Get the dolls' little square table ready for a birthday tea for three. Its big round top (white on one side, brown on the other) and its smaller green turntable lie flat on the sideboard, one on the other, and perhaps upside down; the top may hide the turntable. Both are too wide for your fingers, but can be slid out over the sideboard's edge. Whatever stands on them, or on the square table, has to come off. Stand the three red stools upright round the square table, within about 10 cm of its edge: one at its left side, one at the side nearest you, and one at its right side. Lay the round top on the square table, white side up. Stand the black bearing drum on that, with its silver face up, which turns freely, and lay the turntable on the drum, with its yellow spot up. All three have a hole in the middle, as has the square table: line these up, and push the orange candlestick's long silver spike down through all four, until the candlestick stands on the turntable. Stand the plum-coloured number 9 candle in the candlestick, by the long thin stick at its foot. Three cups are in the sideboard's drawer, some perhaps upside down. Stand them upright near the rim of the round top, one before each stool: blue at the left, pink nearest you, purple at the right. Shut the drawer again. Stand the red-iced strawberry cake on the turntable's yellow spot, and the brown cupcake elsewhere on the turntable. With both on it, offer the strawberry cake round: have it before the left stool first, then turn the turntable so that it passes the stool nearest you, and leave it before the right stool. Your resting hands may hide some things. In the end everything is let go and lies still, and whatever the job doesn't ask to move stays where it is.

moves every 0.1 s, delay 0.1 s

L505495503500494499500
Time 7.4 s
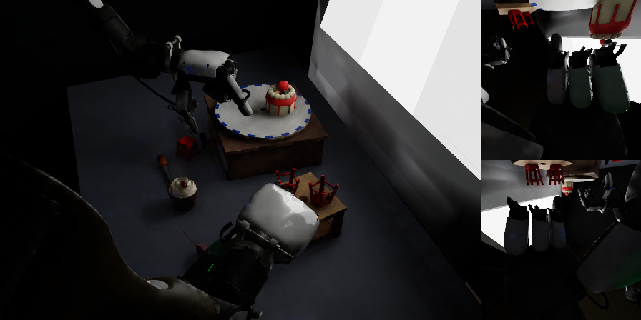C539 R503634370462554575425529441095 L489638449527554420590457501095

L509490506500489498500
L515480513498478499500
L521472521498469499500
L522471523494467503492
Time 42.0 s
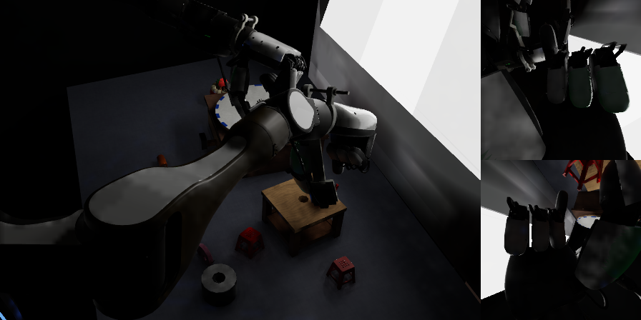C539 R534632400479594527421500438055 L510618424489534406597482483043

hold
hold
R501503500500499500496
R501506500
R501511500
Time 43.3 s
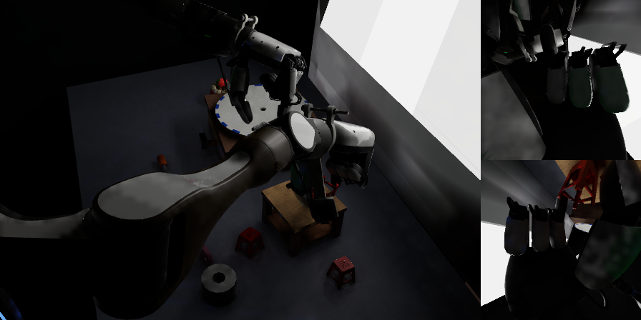C539 R534640400478594527422500437055 L510618424489534406597482483043

R500506500
R500504500
hold
R500500501500499500460
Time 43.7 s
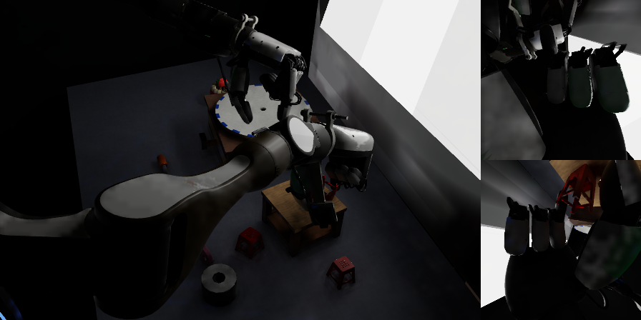C539 R534641399478594527422500437055 L510618424489534406597482483043

R500500501500499500460
R500500501500500500470
R500500500500500500489
R500500500500500500489
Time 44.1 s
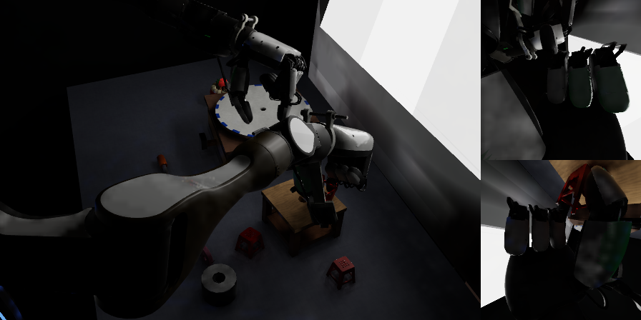C539 R534641400478594527423500437026 L510618424489534406597482483043

R500500500500500500489
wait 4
R500495499 L501497497498497501500
R500490499 L502494494495493502500
R501479496501506505490 L504487490490487507511
R502469493503512510490 L505483488487482511511
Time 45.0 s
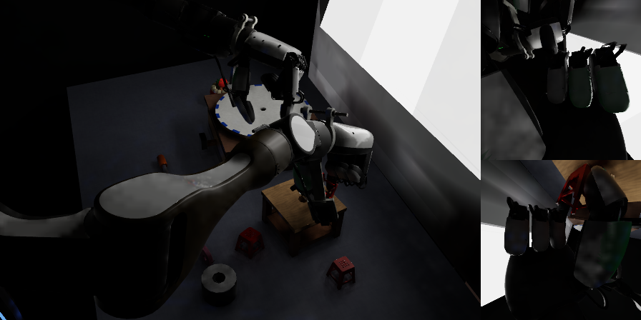C539 R534639399476593527422498438026 L511616421497527404599485493045

R500460487505520519490 L504483486487482519515
R499457481506526525490 L499483481484486526513
R497456479507530529490 L502487486490491521510
R500473485504518518490 L499489488492499515507
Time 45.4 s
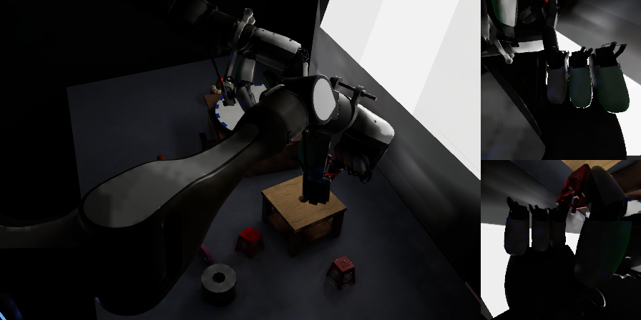C539 R532623394460580545410474465026 L513610417514513402598512516055

R499474485504518519490 L498485482487503518506
R493471487506526528490 L499484483487503517505
R492465487507531532490 L500485486490503511500
R492469490507531532490 L501492492495502505500
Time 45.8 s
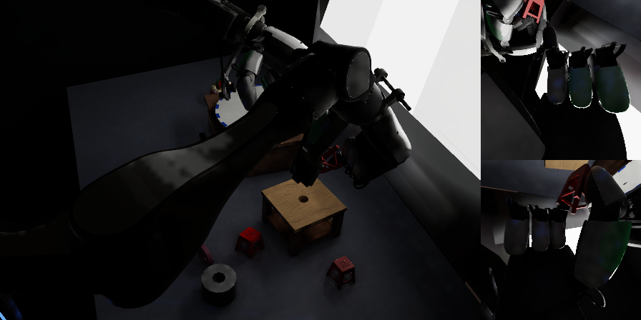C539 R530612389454560566417445491026 L512605412509501400594532509057

R489474492507530532490 L500498497
R487481497507529532490
R486485500507529532490
R485491504507529532490
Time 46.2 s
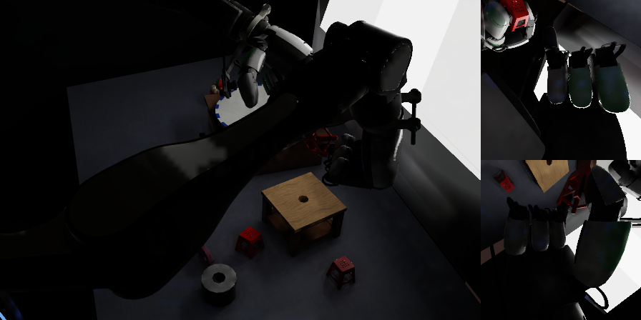C539 R525602390471528592457411514026 L512605411508500400594534508057

R483496506507529532490
R481502509506528532490
R479506511506528532490
R479508511506525529490
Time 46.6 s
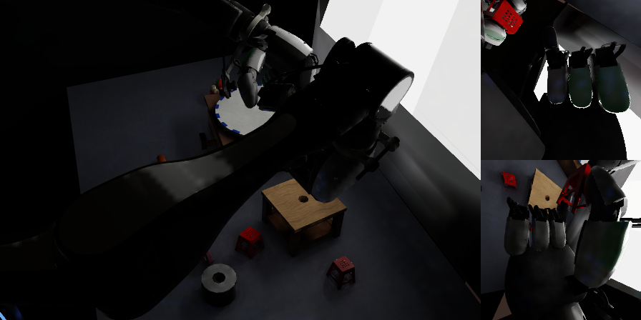C539 R519602395505513599508401512026 L512605411508500400594534508057

R479509510506522526490
R485507507504516519490
R489505504503510512490
R495503501501505505490
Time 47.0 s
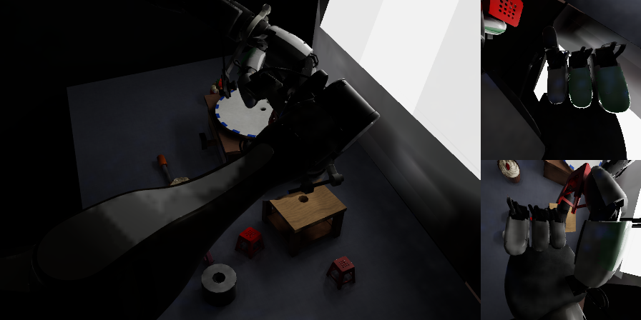C539 R514604398523512597533406504026 L512605411508500400594534508057

R497501499
R499500499
hold
hold
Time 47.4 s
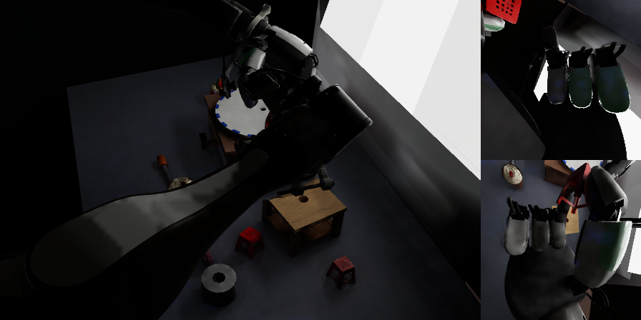C539 R513604398523512597534406503026 L512605411509499400593535508057

hold
L500500496500500500495
L499500491500501501495
L499501485
L500499482499501500500
L500499483
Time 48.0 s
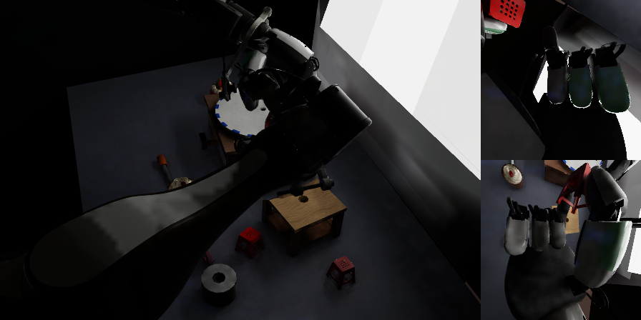C539 R513604398524512596534406503026 L512605407509498400593536508057

L500500486
L500500489
L500500490500501500500
L500500490
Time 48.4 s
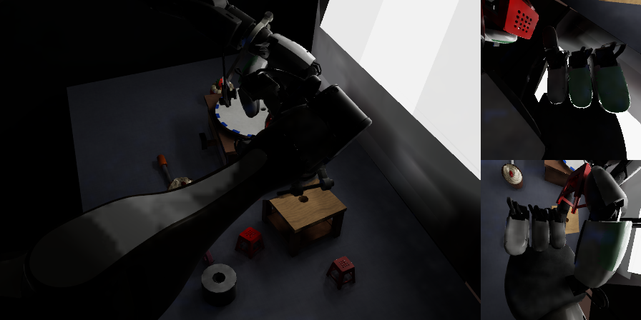C539 R513604398524512596534406503026 L513605403508498400593536507057

L500500492
L499500493
L499500493
L500500495
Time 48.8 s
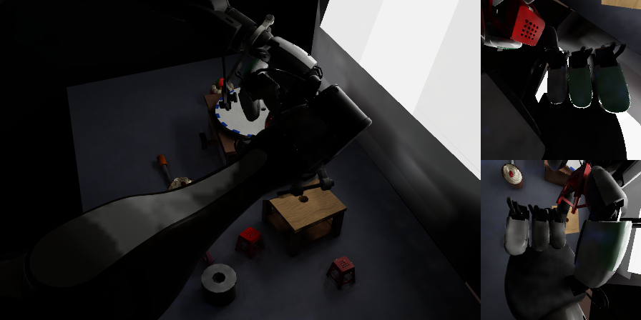C539 R513604398524512596534406503026 L513605401508498400593537507057

L500500497
L500499499500501500460
L500499499500501500460
L501499499500500500468
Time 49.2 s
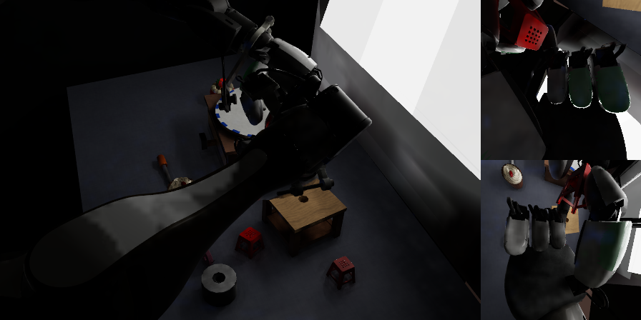C539 R513604398524512596534406503026 L512605400507498400593536506028

L501499500500500499484
L500499500500500499489
L500500500500500500489
L500500500500500500489
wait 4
R501500500500500500529 L500500501
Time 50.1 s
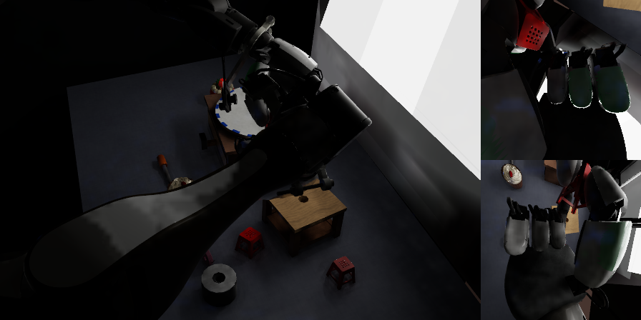C539 R513604398524512596534406503026 L512605400507498400593536506025

R501500500500500500529
R499499495500500500520
R497499489500500500513
R495498478500500500509
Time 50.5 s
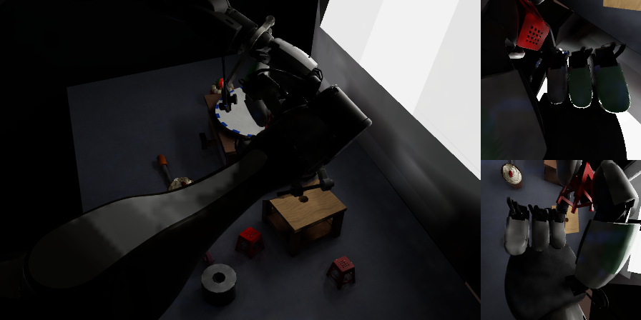C539 R513604397524511596534406503041 L512605400507499400593536506025

R494497470500500500507
R496497472500501500506 L500504502505500501490
R497498478500501500505 L499509504510501502490
R498498488500501500505 L499518511523501502490
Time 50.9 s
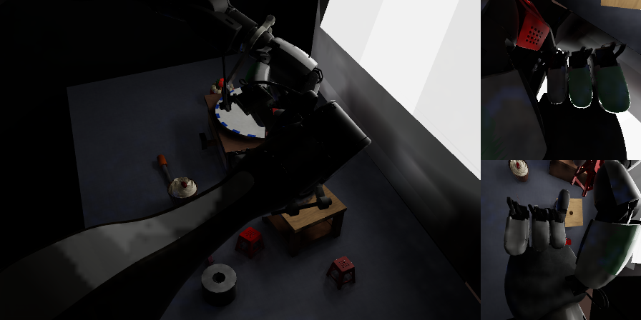C539 R511604387524512596534406503043 L512608402507510401592537510025

R499499495500500500505 L500525516532500503490
L501531522539500504490
L501535523543499505490
L502541522545499505490
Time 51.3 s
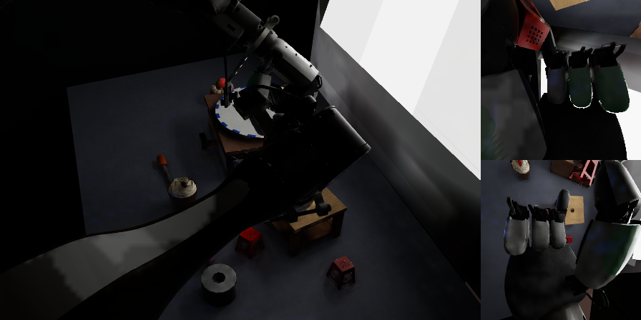C539 R511603387524512596534406503043 L513621414508562422590529532025

L502546520544500505490
L501553517543500506490
L499559516543500507490
L497558511538500506490
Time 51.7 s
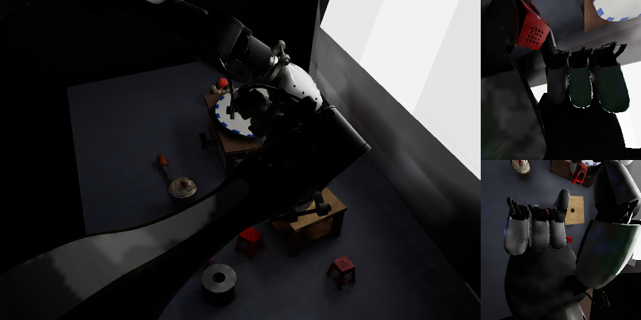C539 R511603386524512596534406503043 L515637425505593465588512546025

L496555505532501505490
L496541500522501505490
L496529498515501504490
L498514497507501501490
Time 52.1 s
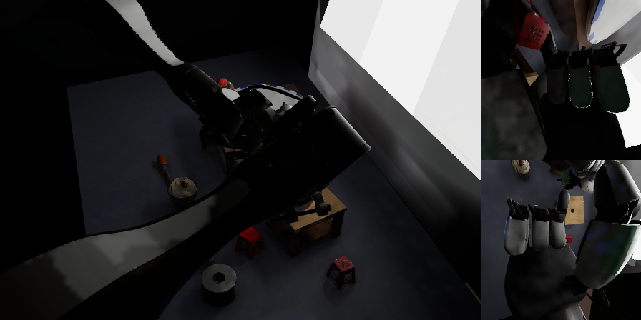C539 R511603386524512596534406503043 L514653429500600498588501548025

L499505497
hold
hold
hold
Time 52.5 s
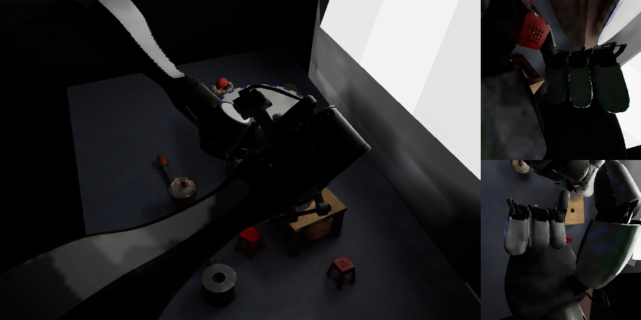C539 R511603386524511596534406503043 L514654428500600500588500547025

hold
L501503500499500500490
L501505500497500499490
L501507502497500499490
L500508504497500500490
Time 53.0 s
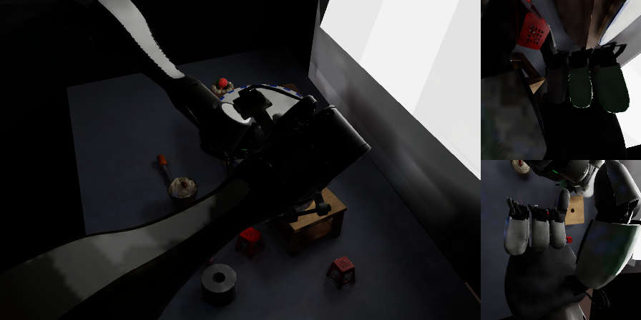C539 R511603386524512596534406503043 L515656427501600496588501547025

L500508506
L500506505
L500506504499499500490
L500504503
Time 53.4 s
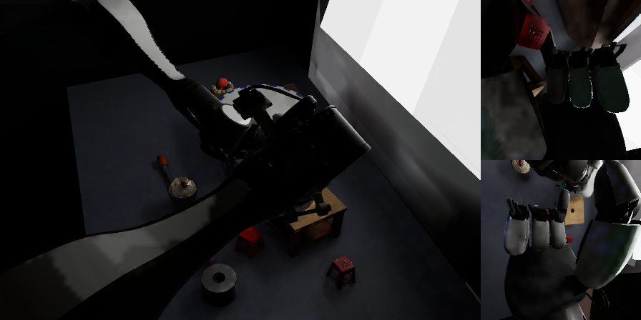C539 R511603386524512596534406503043 L515658428502600495588501547025

L500502502
L500501502500500500525
L500501502500500500525
L499501502500500500516
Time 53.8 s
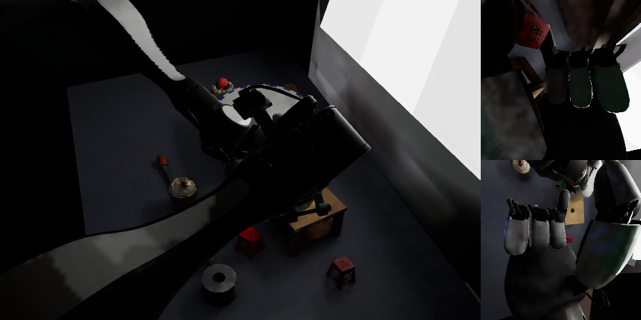C539 R511603386524512596534406503043 L515658428502600494588501548034

L499501502500500500510
L499501502500500500507
L500500501500500500506
L500500500500500500505
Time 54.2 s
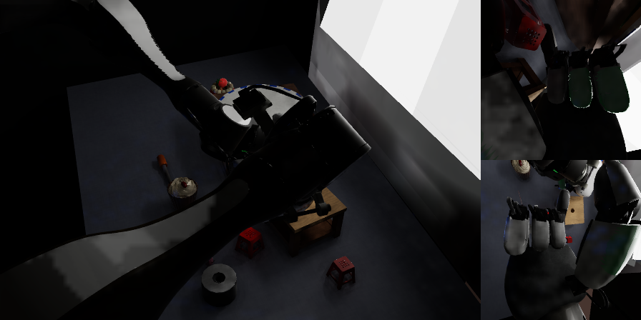C539 R511603386524512596534406503043 L515658429502600494588501548039

L500500500500500500505
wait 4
L500494500
L500489500
L502474502498499500500
L504461505497498499500
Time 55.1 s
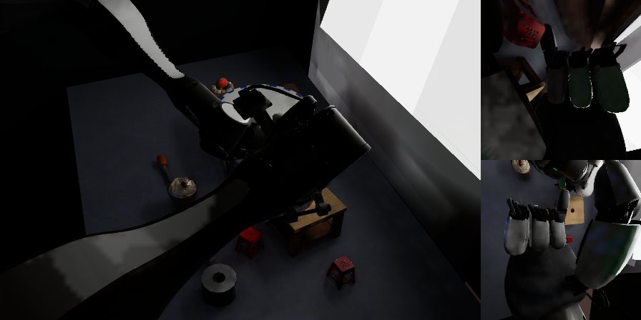C539 R511603386524512596534406503043 L514653428500600493588503547039

L509447516492495498510
L511440525488493497510
L511442542485490496516
L510447555483489496514
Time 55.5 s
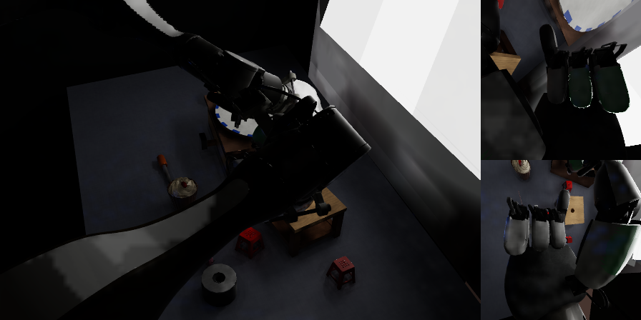C539 R511603386524512596534406503043 L518633436503597477585510552048

L504464568482488497518
L500479576483488497514
L494496582485488497513
L491506583486488497510
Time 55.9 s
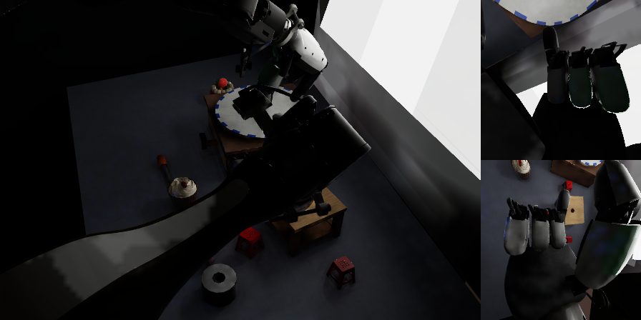C539 R511603386524512596534406503043 L518626457508591458580519557059

L489512578488490498508
L489515573490491498506
L492512554493493498505
L495508538495494498500
